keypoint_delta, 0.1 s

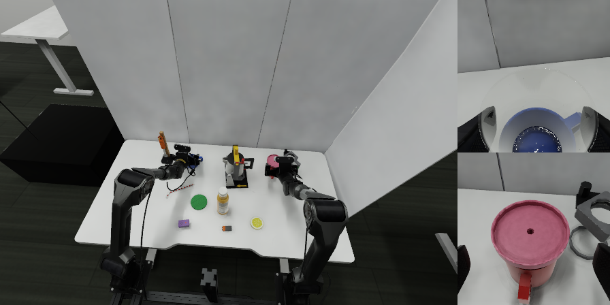R 268 815 591, -4 50 87, 100 -1 5, 100. L -172 857 679, 20 50 84, 98 -2 -22, 69. Camera 938, 3 77 63, 100 -3 0

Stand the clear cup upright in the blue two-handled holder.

R500500500496500500505500500 L500505500495501501504501499
